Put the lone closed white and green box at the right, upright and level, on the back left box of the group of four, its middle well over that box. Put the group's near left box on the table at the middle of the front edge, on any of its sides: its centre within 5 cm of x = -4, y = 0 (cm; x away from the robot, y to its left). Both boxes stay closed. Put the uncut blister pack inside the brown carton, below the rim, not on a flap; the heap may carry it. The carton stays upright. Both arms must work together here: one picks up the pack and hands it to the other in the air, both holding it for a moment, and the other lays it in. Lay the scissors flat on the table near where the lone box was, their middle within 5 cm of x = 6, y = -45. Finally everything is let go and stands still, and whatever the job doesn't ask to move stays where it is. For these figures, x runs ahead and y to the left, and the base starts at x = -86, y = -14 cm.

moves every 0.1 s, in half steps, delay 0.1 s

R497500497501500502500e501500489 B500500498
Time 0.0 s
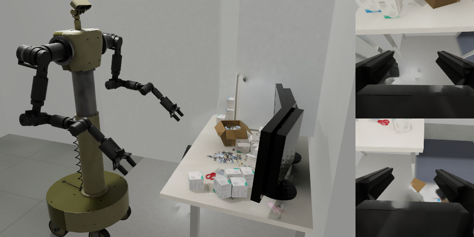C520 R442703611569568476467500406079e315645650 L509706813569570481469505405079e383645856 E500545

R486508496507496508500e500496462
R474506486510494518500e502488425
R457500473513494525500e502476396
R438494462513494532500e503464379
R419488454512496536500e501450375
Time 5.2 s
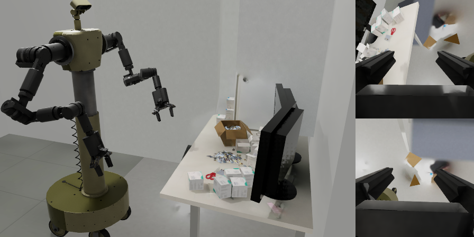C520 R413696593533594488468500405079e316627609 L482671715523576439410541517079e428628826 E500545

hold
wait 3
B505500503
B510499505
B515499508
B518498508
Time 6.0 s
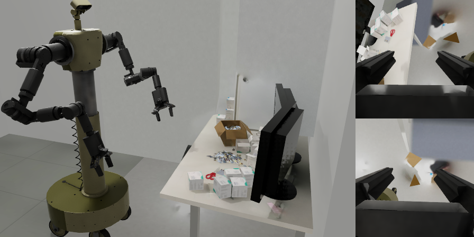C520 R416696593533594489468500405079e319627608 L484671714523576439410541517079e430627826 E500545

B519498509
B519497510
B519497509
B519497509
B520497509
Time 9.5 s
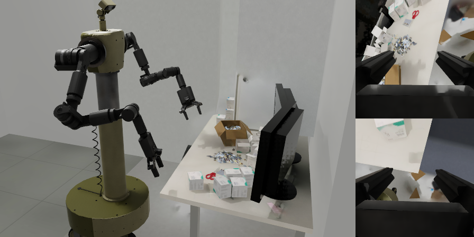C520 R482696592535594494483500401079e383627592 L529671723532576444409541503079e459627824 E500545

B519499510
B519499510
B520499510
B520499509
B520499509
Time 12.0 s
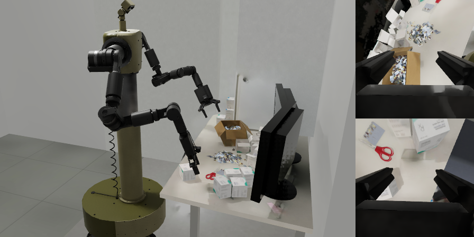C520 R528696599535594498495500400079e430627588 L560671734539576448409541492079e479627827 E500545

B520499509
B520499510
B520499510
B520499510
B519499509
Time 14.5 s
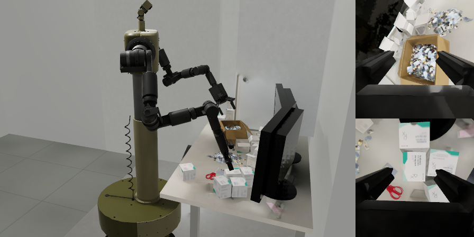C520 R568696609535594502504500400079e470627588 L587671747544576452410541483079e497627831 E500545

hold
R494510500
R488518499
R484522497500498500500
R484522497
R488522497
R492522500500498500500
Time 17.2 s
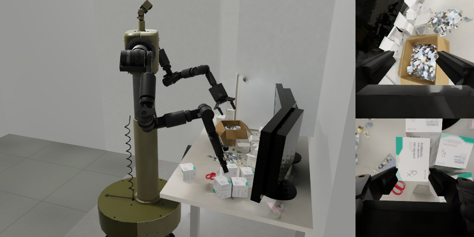C520 R560696615535594504513500401059e467627587 L587671747544576452410541483079e497627831 E500545

R480436589500464500500
R482436591500462500500
R482438591500462500500e544480496
R482436591500462498500e550480500
R482436589500462498500
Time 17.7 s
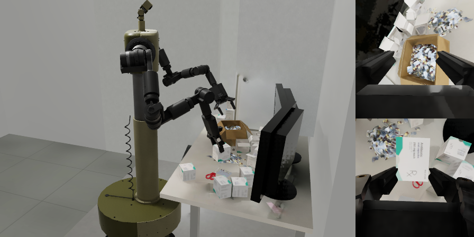C520 R554678643530594518549501413059e479619585 L587671747544576452410541483079e497627831 E500545

R482436591500462500500
R484434583498462498500e585414480
R484434589500462498500
R484434587500462500500
R484436589500464500500
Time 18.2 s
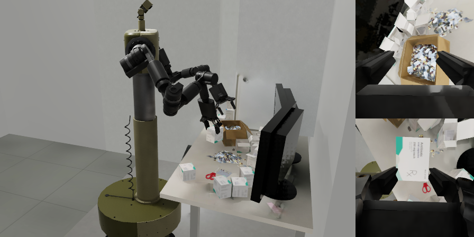C520 R549664664523594526574500433059e495606583 L587671747544576452410541483079e497627831 E500545

R490464552502480500500
R497488516
hold
hold
hold
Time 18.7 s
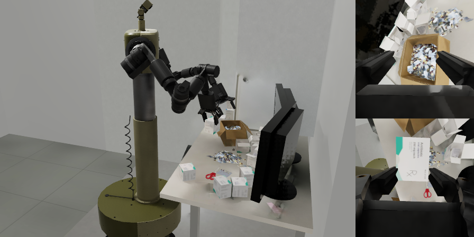C520 R548659671521594529580500441060e502607591 L587671747544576452410541483079e496627831 E500545

R501510512e503506510
R506542546502496502500e506528534
R504580590506490504500e507550564
R492614624506484504500e502566588
R475632641502480502500e497570608
R457632644498476500500e491566614
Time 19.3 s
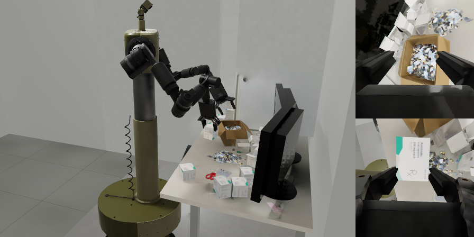C520 R546686698515593532587503451060e502618608 L587671747544576452410541483079e496627831 E500545

R448618634496474496500e485554607
R449590608496476496500e482540587
R465552568498484496500e487522555
R485518527500494498500e493508520
R498502506
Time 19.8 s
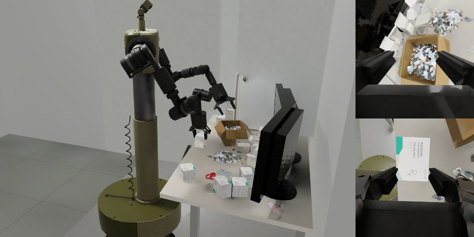C520 R537702717512594533593500464060e499627624 L587671747544576452410541483079e496627831 E500545

hold
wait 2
R500506500
R502512500
R502514498
R500512498
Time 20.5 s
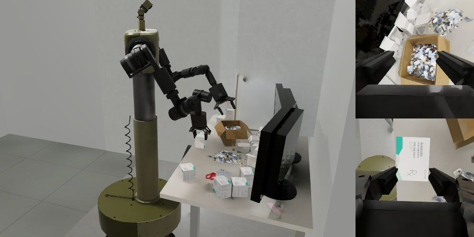C520 R538704717513594533593500464060e499628625 L587671747544576452410541483079e496627831 E500545

R500512500
R500512500
R500506500500500500519
R500500500500500500519
R500500500500500500516
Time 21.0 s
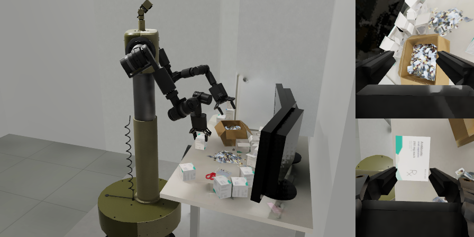C520 R538706717513594533593500464072e498628625 L587671747544576452410541483079e496627831 E500545

R500500500500500500506
hold
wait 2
R495472476496498502500
R490446451492496504500
R491440430488494503500
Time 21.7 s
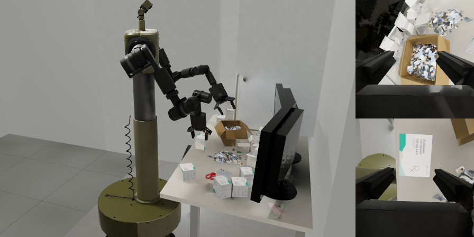C520 R536700710510595529594500466076e500625621 L587671747544576452410541483079e496627831 E500545

R490442417486492503500
R490444415486492503500
R492446418486492503500
R496470452492496502500
R501492486
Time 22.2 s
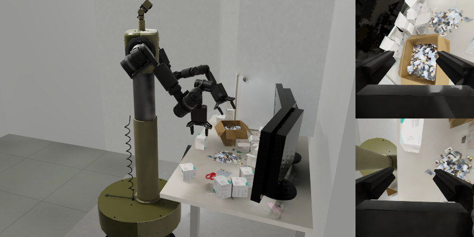C520 R534688693507598519596499471076e505618612 L587671747544576452410541483079e496627831 E500545

hold
hold
R498504490498496500500e502494492
R500522458494490502500e502482466
R500542412490486502500e497464432
R499556366488482503500e489444401
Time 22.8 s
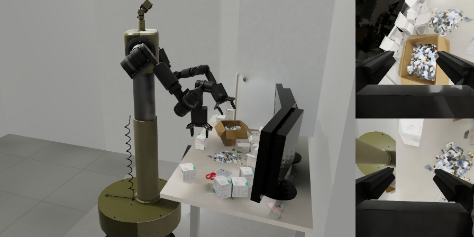C520 R533695681504599515598499481076e504611601 L587671747544576452410541483079e496627831 E500545

R492560327486482505500e478426383
R488554297486488505500e464410376
R479542279488494505500e448398377
R471528270490500505500e434394387
R465514278492506504500e423396404
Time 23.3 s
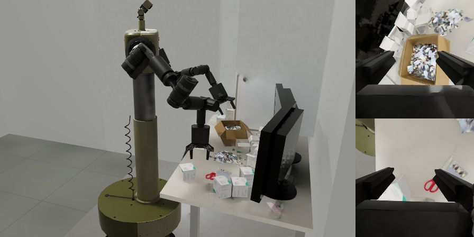C520 R529706633498600506600502491076e495592576 L587671748544576452410541483079e496627831 E500545

R460500298492512500500e420404424
R461492328494512498500e425418442
R468490370494510496500e438438463
R480492423496508496500e463464480
R491496472e486486493
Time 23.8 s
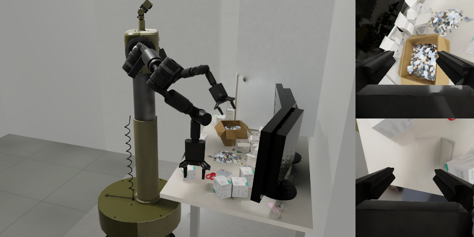C520 R520705592500600500598500482076e479574561 L587671747544576452410541483079e496627831 E500545

R500498496
hold
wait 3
R491500528500492502500e508506504
R470504587500476504500e527524513
R462500628500464500500e539536520
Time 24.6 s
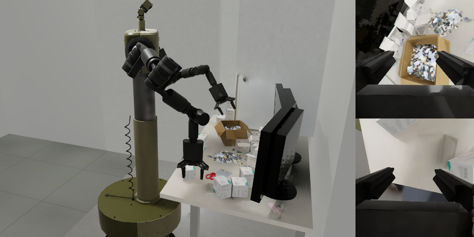C520 R517705600500600500599500489076e479574562 L587671747544576452410541483079e497627831 E500545

R471496605500470498500e531530517
R488498546500486498500e514514509
R498500508
hold
hold
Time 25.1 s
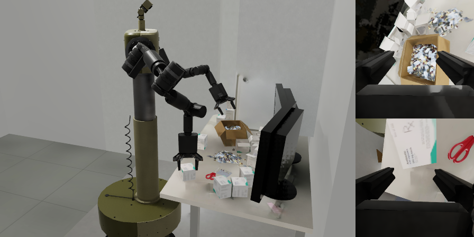C520 R514705615501600501600499503076e484579564 L587671747544576452410541483079e497627831 E500545

hold
R502506498
R506512496502498502500
R504518498
R500524500
R498526500
R500526500
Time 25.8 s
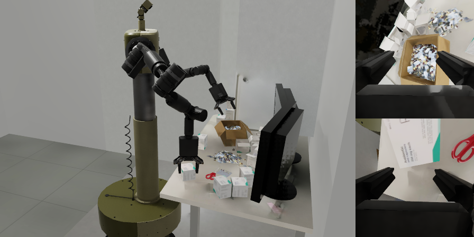C520 R514710613500600501600500503076e485581565 L587671747544576452410541483079e497627831 E500545

R510516506
R520506511
R522502511
R513502513500484498500
R507502512500466500500
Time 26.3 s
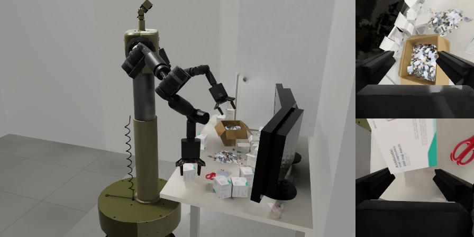C520 R518713616500600501599500512076e488584568 L587671747544576452410541483079e497627831 E500545

R503502518500466500500
R499502524500472500500
R495502526500488500500
R493502528500502500500
R495500516
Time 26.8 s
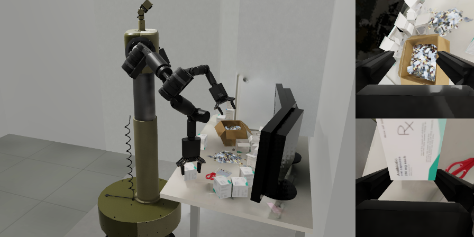C520 R517713622500600501597500526076e490585570 L587671747544576452410541483079e497627831 E500545

R500500504500500500495
R500500500500500500495
R500500500500500500495
R500500500500500500490
R500500500500500500495
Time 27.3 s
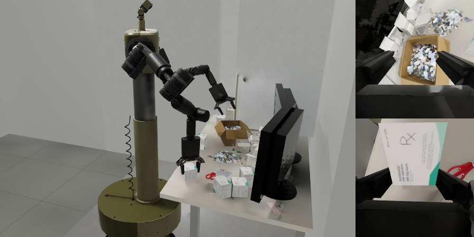C520 R517713622500600501597500526072e491585570 L587671747544576452410541483079e497627831 E500545

R500498500500500500495
R516472499500502500495
R534446498500502500505
R554438493500512500500
R564442491500522500500
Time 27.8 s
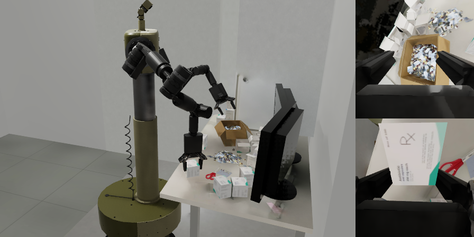C520 R523705622499600501598500522072e492582570 L587671747544576452410541483079e497627831 E500545

R573446487500528498500
R575448487500530498500
R573450487500530500500
R571450487500528500500
R542470496500516500500
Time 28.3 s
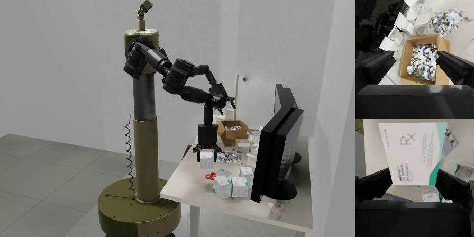C520 R543691617501600501600500494072e495578571 L587671747544576452410541483079e497627831 E500545

R512492501
hold
hold
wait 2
R508498498500504498500e500500500
R528496493498514496500e508504506
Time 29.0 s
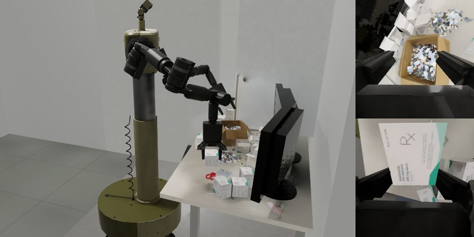C520 R544690617501600501600500492072e498579572 L587671747544576452410541483079e497627831 E500545

R555494489498530496500e517510515
R577492486498544494500e525516521
R587490482498554492500e529518527
R591490480498562492500e533520532
R589490482500568494500e534522538
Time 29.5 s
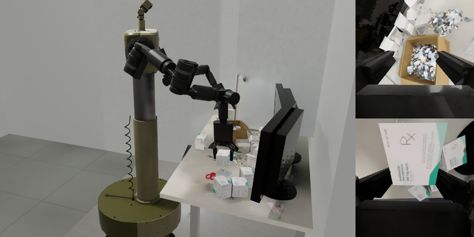C520 R566688612507600497583493444072e504583579 L587671747544576452410541483079e497627831 E500545

R579492486502572496500e534524542
R567494489504574498500e532522542
R552498494506572500500e530520541
R536504500506568502500e526518539
R522508503506560504500e522516535
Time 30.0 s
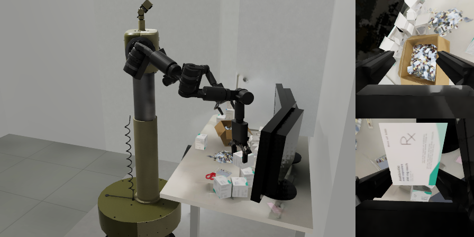C520 R580687609505600498534496406072e511587587 L587671747544576452410541483079e497627831 E500545

R512508505506548506500e519514531
R506506506506536506500e513510523
R502504506504522502500e507506512
R500502504502508500500e502502502
hold
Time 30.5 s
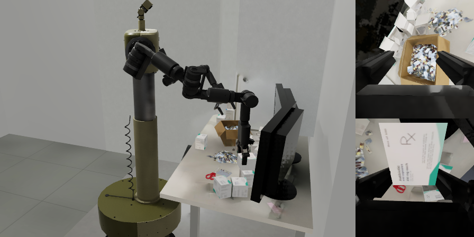C520 R582689610501600501507501400072e514590593 L587671747544576452410541483079e497627831 E500545

hold
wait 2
R500506500
R500514500
R500518500
R500518500498498500500
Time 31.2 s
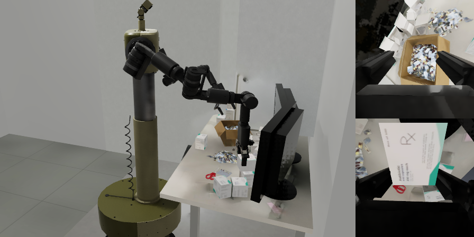C520 R582692610501600501507501400072e514591594 L587671747544576452410541483079e497627831 E500545

R500516500
R502514500
R500508500500500502514
R500502500500500502507
R500500500500500500506
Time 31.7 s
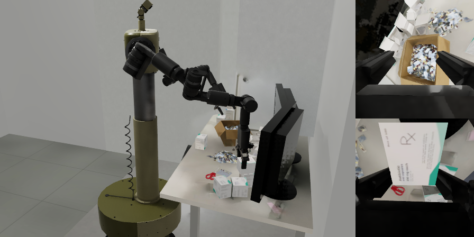C520 R582695610500600500507500400074e515592595 L587671747544576452410541483079e497627831 E500545

hold
hold
hold
hold
R490498500
R482498499
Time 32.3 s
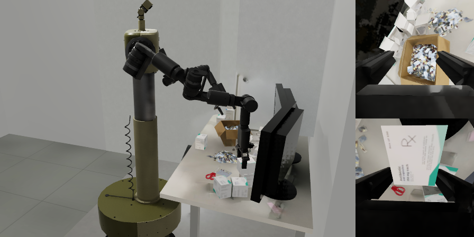C520 R581694611501600500508500400076e514592594 L587671747544576452410541483079e497627831 E500545

R478500497
R478500497
R484500497
R486500497
R486500499
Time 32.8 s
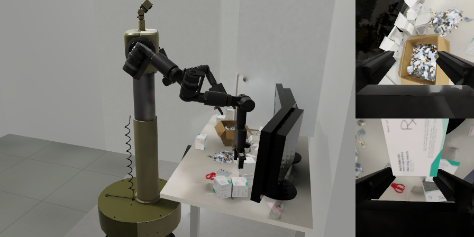C520 R577694610501600500508500400076e511592589 L587671747544576452410541483079e497627831 E500545

R484500499
R490500498
R480480497
R468460497
R478474495
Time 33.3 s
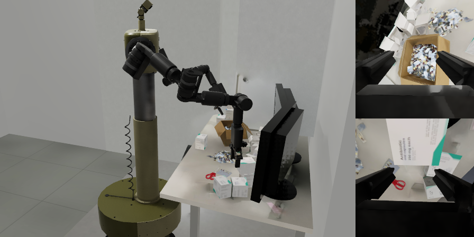C520 R571690610501600500508500400076e508591586 L587671747544576452410541483079e497627831 E500545

R494492498
hold
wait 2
R496508502500494500500e498502500
R481528511498472500500e492510498
R463552524496446500500e486518497
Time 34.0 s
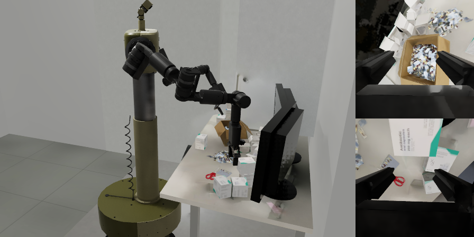C520 R569692610501600499517499401076e505591583 L587671747544576452410541483079e497627831 E500545

R442570537496430500500e480526495
R426578549498420502500e476528495
R415576558500416502500e476528495
R415566558502424502500e476524495
R426550551504440502500e480520497
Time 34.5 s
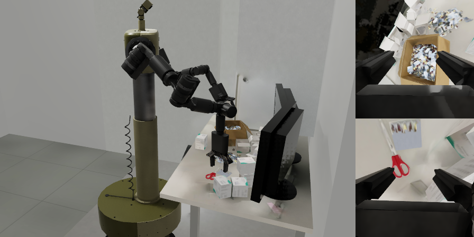C520 R548711625501600499581499441076e500597582 L587671747544576452410541483079e497627831 E500545

R452530532504464502500e488510497
R481512513502486500500e496504498
R496502502
hold
hold
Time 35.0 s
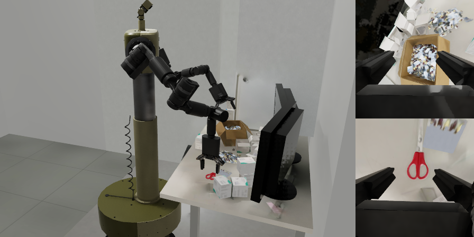C520 R544714628501600501587500451076e498600582 L587671747544576452410541483079e497627831 E500545

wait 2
R504510496
R506520492
R506522492
R506522494
R502522496
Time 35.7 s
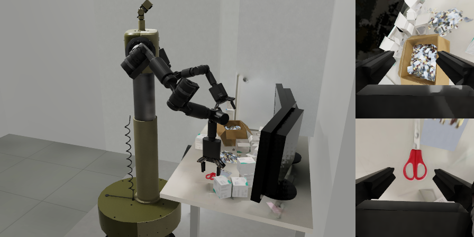C520 R545719626501600501587500451076e498601583 L587671747544576452410541483079e497627831 E500545

R500520498
R500510500500500502495
R500502500500500502495
R500500502500500500495
R500500500500500500490
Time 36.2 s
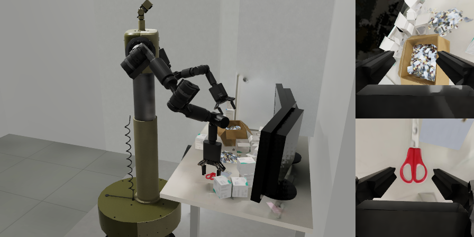C520 R546721626500600501587500451070e498602584 L587671747544576452410541483079e497627831 E500545

R500498500500500500490
R500498500500500500490
R500500500500500500490
R500500500500500500490
R498500500500500500490
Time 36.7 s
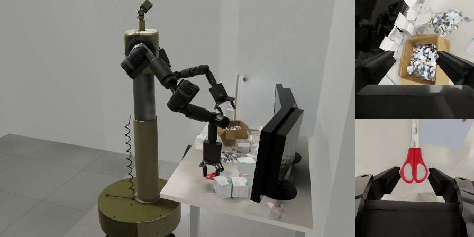C520 R546721626500600500587500451053e498602584 L587671747544576452410541483079e497627831 E500545

R498500500500500500490
R500500500500500500495
R500500500500500500495
R492466492500496500495
R485432483500490500505
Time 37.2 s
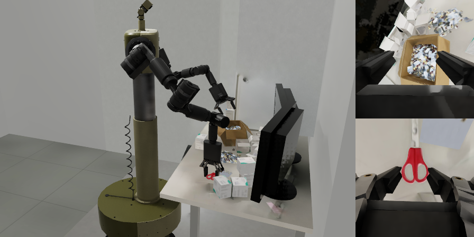C520 R545719626500600501588500452052e497600582 L587671747544576452410541483079e497627831 E500545

R468430460500480500500
R453440446500470500500
R468468460498484500500
R491492488
hold
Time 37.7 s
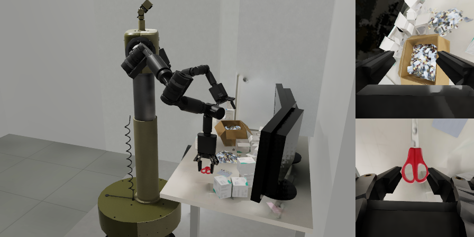C520 R537707617500600500594500465052e491591572 L587671747544576452410541483079e497627831 E500545

hold
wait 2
R492506494502496502500e490500496
R469520475504486502500e467504482
R440534449504476500500e439502467
R423540424500468500500e424494460
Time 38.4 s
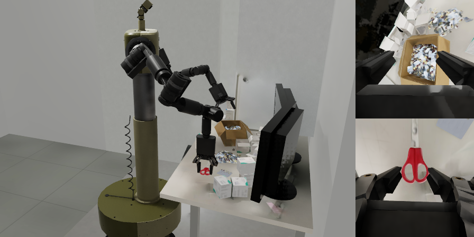C520 R530712611500600502598501480052e485591569 L587671748544576452410541483079e496627831 E500545

R424534416498466500500e428486462
R436522423496470500500e439480469
R459512446496482500500e463482480
R483504479498494500500e484492493
R496500496
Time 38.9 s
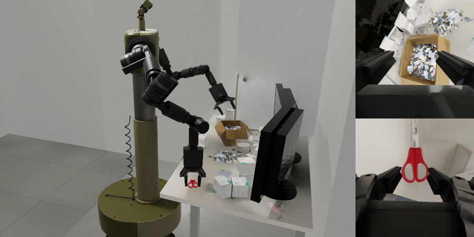C520 R519716597500600500600500498052e474589563 L587671747544576452410541483079e496627831 E500545

hold
hold
hold
R498506500
R500512500
R500514502
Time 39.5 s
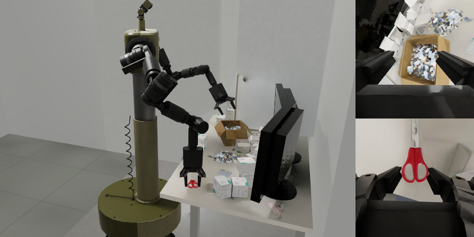C520 R519717598500600500600500498052e473589563 L587671747544576452410541483079e497627831 E500545

R500514500502498500500
R500512500
R498510500
R498506500500500500515
R500502500500500500515
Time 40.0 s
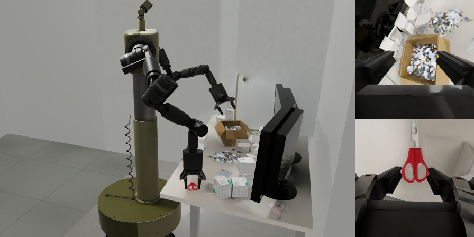C520 R519720598500600501600500498054e473591564 L587671747544576452410541483079e497627831 E500545

R500500500500500500512
hold
hold
hold
hold
R512468509500494500513
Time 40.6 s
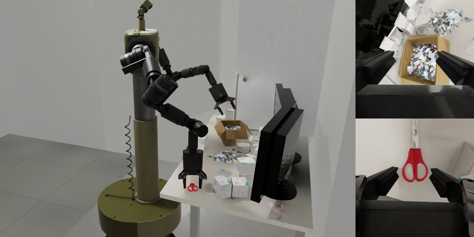C520 R519719598500600501600500499066e474590564 L587671747544576452410541483079e497627831 E500545

R521438517500490500513
R543436530500480498511
R554444541500472500500
R537468528500484500500
R512492509
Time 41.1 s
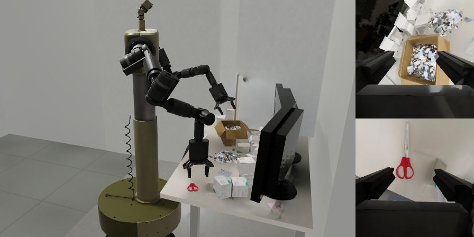C520 R529707605501600501599499515076e477589565 L587671747544576452410541483079e497627831 E500545

hold
hold
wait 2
R508502502500496500500e504502502
R528508509500490498500e515514513
R551516522500482496500e529530525
